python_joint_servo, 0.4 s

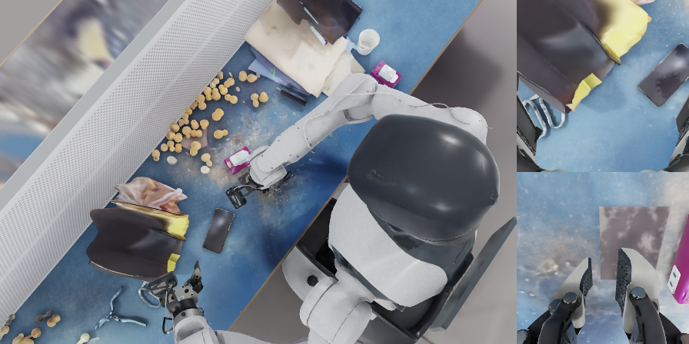R joints -23 -84 -3 -78 -29 6 71, 343 81 30, 5 15 -99, 95 -32 0, 21. L joints 105 -65 -134 -113 32 -48 -65, 351 441 214, 72 -33 -61, -43 -90 -1, 119. Camera 231 215 1411, 9 -12 -99, -79 -62 0
right.servo_j([-0.393, -1.466, -0.057, -1.358, -0.510, 0.103, 1.236])
right.gripper.move(0.021)
left.servo_j([1.828, -1.129, -2.344, -1.970, 0.552, -0.844, -1.130])
left.gripper.move(0.119)

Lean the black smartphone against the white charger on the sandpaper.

right.servo_j([-0.328, -1.174, 0.000, -1.754, -0.455, 0.302, 1.278])
right.gripper.move(0.022)
left.servo_j([1.841, -0.965, -2.113, -1.990, 0.543, -0.850, -1.186])
left.gripper.move(0.102)
